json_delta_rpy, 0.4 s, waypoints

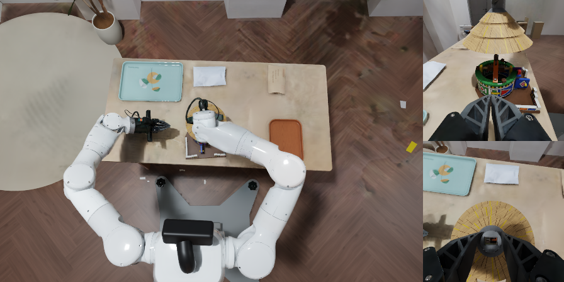R 518 -10 268, 48 6 -87, 14 -99 2, 28. L 503 171 153, 14 -89 -43, -99 -15 0, 0. Camera 112 -71 1398, 26 2 -97, 5 -100 -1

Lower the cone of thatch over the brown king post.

{"right": {"position": {"x": -3.2, "y": 12.8, "z": -0.4}, "rotation": {"roll": 0.6, "pitch": -0.4, "yaw": -1.5}, "grip": 0.00}, "left": {"position": {"x": -1.5, "y": 0.9, "z": -1.6}, "rotation": {"roll": -0.7, "pitch": 0.4, "yaw": -2.1}}}
